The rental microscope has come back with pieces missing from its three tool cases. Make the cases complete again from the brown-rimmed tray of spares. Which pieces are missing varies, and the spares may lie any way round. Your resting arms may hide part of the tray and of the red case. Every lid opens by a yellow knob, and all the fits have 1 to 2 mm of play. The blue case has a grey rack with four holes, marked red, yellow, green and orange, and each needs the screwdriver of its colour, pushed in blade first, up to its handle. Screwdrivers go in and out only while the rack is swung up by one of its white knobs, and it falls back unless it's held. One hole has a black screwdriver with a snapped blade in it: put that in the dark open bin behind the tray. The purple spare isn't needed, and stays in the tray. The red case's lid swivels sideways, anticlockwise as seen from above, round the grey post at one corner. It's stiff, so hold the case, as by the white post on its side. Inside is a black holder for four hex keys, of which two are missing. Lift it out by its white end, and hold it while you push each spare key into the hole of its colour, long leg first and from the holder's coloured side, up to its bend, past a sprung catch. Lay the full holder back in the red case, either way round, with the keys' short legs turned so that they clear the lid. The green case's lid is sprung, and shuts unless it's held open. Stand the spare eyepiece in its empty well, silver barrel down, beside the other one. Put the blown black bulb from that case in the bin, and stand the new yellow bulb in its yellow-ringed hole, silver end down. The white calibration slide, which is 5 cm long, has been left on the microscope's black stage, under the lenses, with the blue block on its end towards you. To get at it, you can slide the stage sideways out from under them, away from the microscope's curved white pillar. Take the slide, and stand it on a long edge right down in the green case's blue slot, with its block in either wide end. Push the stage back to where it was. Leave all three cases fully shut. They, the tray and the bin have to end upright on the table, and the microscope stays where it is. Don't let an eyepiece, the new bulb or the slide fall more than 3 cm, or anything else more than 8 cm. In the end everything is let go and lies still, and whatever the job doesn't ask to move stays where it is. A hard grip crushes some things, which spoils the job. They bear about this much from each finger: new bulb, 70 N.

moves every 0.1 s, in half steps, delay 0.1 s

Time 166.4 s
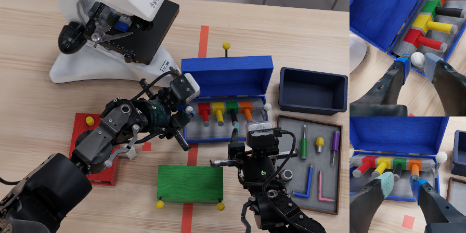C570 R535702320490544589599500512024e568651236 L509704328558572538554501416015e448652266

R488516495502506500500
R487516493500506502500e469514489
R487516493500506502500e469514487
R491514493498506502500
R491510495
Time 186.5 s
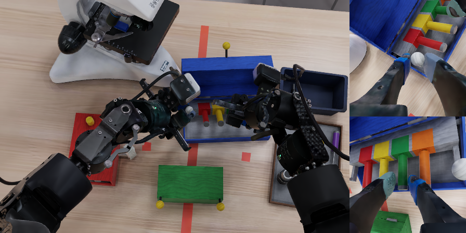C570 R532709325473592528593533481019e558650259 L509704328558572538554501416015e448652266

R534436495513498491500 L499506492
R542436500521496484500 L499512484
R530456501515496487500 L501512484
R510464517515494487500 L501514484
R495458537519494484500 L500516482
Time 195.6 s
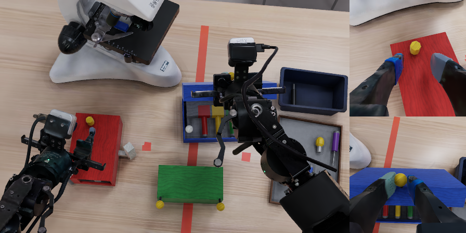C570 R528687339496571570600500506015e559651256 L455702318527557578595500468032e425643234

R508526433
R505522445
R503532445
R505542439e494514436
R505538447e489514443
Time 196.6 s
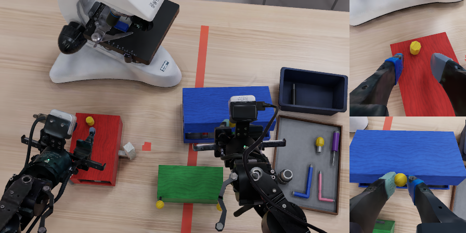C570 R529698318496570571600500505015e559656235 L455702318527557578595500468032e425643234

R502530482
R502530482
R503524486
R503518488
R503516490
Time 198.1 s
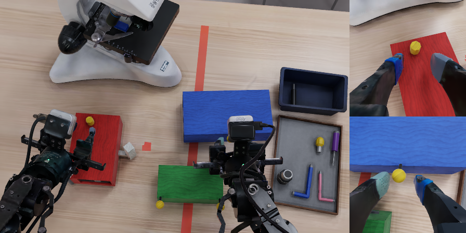C570 R529707313496571570600500505034e554657229 L455702318527557578595500468032e425643234

hold
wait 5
R499476484
R495452466500496498500
R467448473506486499500
R446462483508476501500
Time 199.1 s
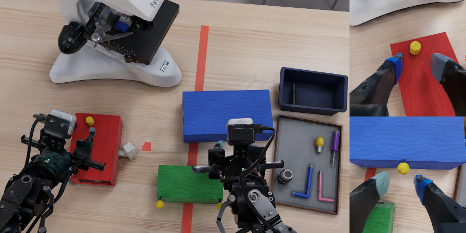C570 R528702310495571570600500507034e556656226 L455702318527557578595500468032e425643234

R445474491506478503500
R441486495506476503500e488504497
R431498496508474503500e480506502
R433502496509478505500
R433508496506476503500
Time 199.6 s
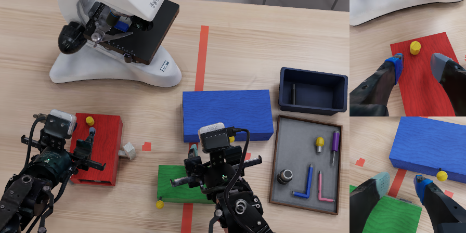C570 R513698307478566572596501528034e555656226 L455702318527557578595500468032e425643234

R430510500508474503500
R434506502509476505500
R434508502509476505500
R434508502510476503500
R436508502508478503500
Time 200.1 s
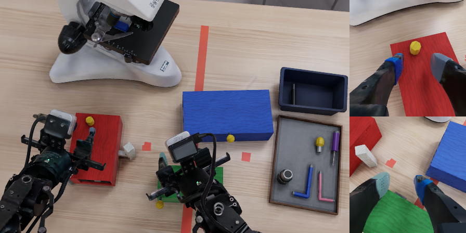C570 R497702306461562569588502548034e551658229 L455702318527557578595500468032e425643234

R460500504506486501500
R468498507506488501505
R468500505506488503505
R466502503506488501500
R472500503504490502500
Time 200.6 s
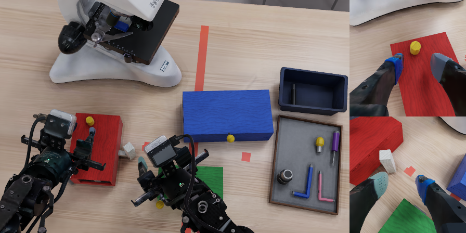C570 R487704305452558565581501559038e548658233 L455701318527557578595500468032e425643234

R476498504504492502500
R480498506504494502500
R480498504504494502500e502500520
R480496504504494502500e504500522
R484496505504494502500
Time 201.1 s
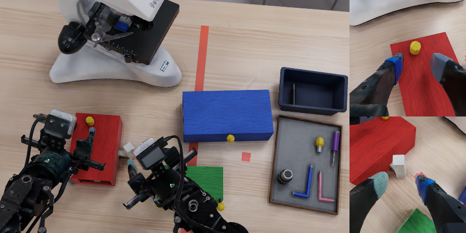C570 R481704305447557563577501564038e547658235 L455701318527557578595500468032e425643234

R495500507
R496498504
R498496504
R498496504
R498496504
R498496502
R498496502
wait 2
R491506507500498502493 L505508510
R487514511500500502493 L508516517
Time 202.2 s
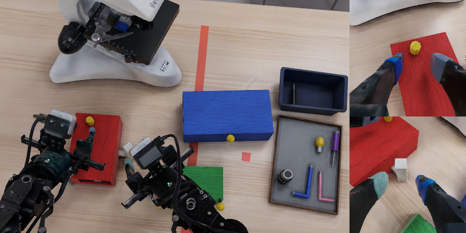C570 R480705306446555563576500565037e547658238 L455702318527557578595500468032e426644235

R487516515 L510518519
R487512513 L509516513
R491506509 L507510509
R493504507e500498518 L507508507
R493506509e500498522 L507508507
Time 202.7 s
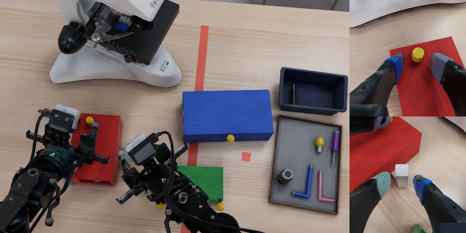C570 R477707308445555563576501565032e543658240 L456705322526557578595500469032e428647237

R495508512 L509510509
R497510514 L509510511
R495506509 L507506507
R496502504 L504502504
L504502500
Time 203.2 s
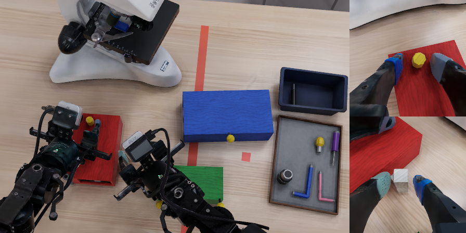C570 R476709310445555563576500565032e542658244 L457706324526557578595500469032e430648239

R500500500500500500476 L504502500500504500475
R500502500500500500476 L506502499500504500475
R500502500500500500487 L504500500500502500486
R500502498500500500491 L502500500500502500493
R500502498500498500491 L502500500500502500493
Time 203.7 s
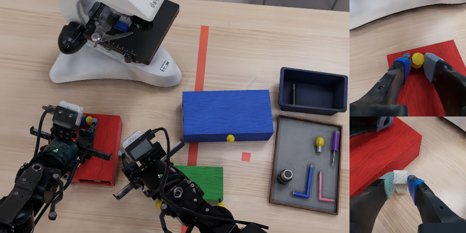C570 R476709310445555563576500565017e542658244 L457706324527557578595499468015e430648240

R500502498500498500491 L502500500500500500493
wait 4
L472500507
L443498513
L449498511
L436498508500494502490
L432500502
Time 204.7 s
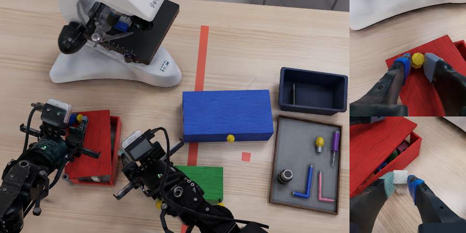C570 R476709310444554563575500566017e542658244 L452706325529556577594499466015e428646241

L413500496500494502490
Re509498513 L411502488498494502490
Re509496513 L418500479
R504500504 L419502471
R504500504 L426502461
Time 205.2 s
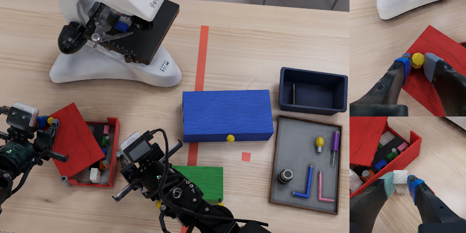C570 R475709309444554562575501567017e543658245 L436706323529556578594499466015e424642241

R504500504 L428502454
R504500504 L439502449
R504500504 L451504450
R504500504 L466504459
R504500504e507496513 L477502464
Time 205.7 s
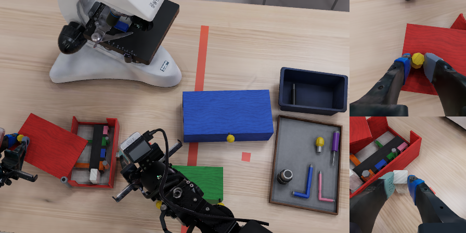C570 R475709309443554562574501567017e543658246 L422706313527556579595499468015e420638237

R504502504e509496513 L483502465
R502500504 L487504467
R502500504 L490502473
R502500504 L492502477
R502500504 L492502479
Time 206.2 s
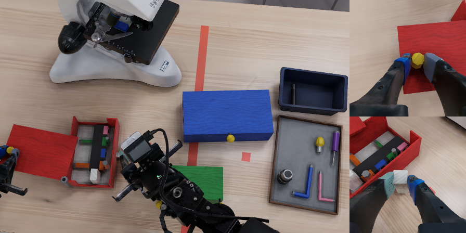C570 R475709309444555562574501567017e544657247 L418706307526555579595500469015e419635234

R502500504 L495502484
L497504488
L499504492
L502504500
L505504506
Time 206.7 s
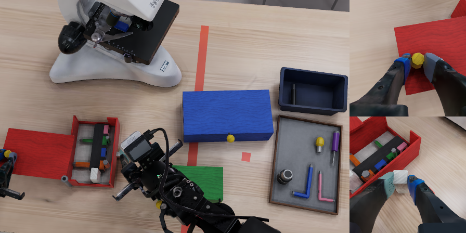C570 R475709310444555562575501566017e544657247 L418706306526555579595500468015e419635234

L505504506
R500500498500500500522e507498509 L502504502496500500520
R498500496500498500522e505498510 L502504498498500500520
R493498495500496500516 L500500500500500500515
R487498491 Le497494506
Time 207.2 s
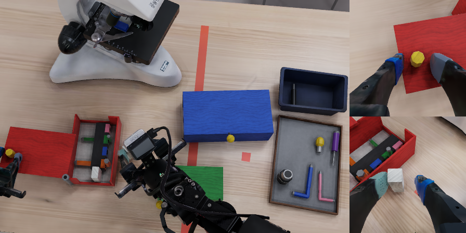C570 R477709311446555564577500564037e545657248 L418707306527557578595500468033e419635234

R491498493
R493498495 L496500500
R493500495 L494498503
R496500496 L496498502
hold
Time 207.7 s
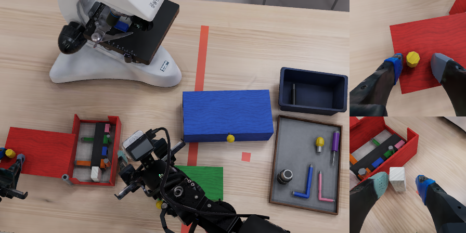C570 R476709310446555563576500565038e545657249 L419707306527557577595499467034e419635235

hold
hold
hold
hold
hold
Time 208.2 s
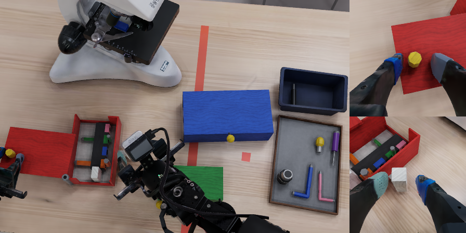C570 R476709310445555563576500565038e546657248 L419707306527557577595499468034e418634234

R519474484 L495476486
R535448469500502498500 L490452473
R554444471498508496500 L512452473498500500500
R562452478493512495500 L538466480496496500500
R561452488494514497500 L553472483496496498500
R568456492496516496496 L563488482494494499500
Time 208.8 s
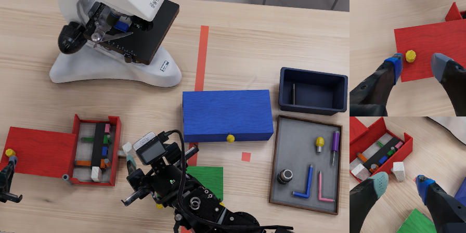C570 R484697305449557564579503561038e556656244 L420698302523558578596500472034e414624231

R573464489494518497500 L571498488492492499500
R569474490493518495500 L569504490494492497500
R571488490491518495500e528490457 L570508492494492499500
R577500487490520497500e526490449 L573514489492490501500
R573508483490520497500 L574510495496492498500
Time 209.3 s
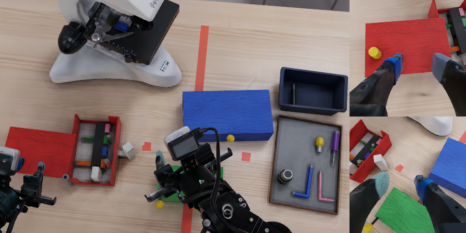C570 R499689303460562568588504548035e565653238 L434699299515564575598501480034e414623229

R573516481489520495500 L570510496498492496500
R579518483489520495500 L570514494496490498500
R579518485489520495500e518486454 L570514494494490499500
R577522485491520495494e512486451 L570514496496490498500
R577528481489522495494 L568514496496490498500
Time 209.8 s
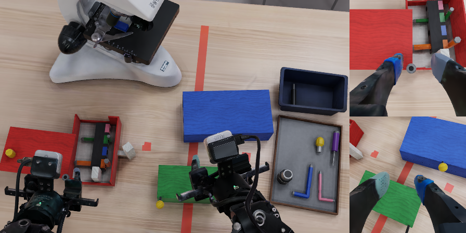C570 R516691301473567569595506532034e570650229 L449704296507568573599502489034e420633226

R576530479488520495500 L572516494494490497500
R579528483489520495500 L544506498e537536483
R579528485491520495500e505486463 L520498502e524518480
R581530485489522493500e499490462 L500496502
R555524483491516495500
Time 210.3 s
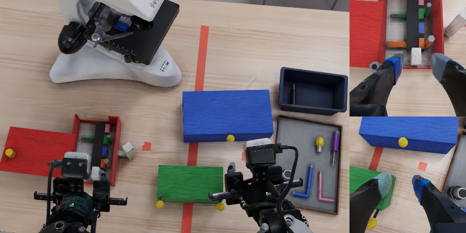C570 R534697297486573567599505515029e573646221 L459706296503571571600501495034e427642223

R549524484492514499500 L504498500
R561528484490518499500 L504498500e515506485
R579530485489520495500 Le516506482
R553520489493512495500
R553520489493512495495e492498483
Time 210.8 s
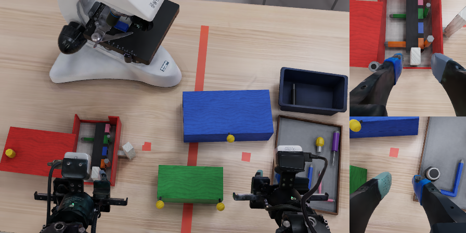C570 R547703294496578562600505500029e574645217 L460706296504571571600500494034e429642222

R563522488494516497495e490500483
R573528483490522497500
R549522486492514497500 Le515506485
R541516490496510496500 Le516506482
R539514490496510498500
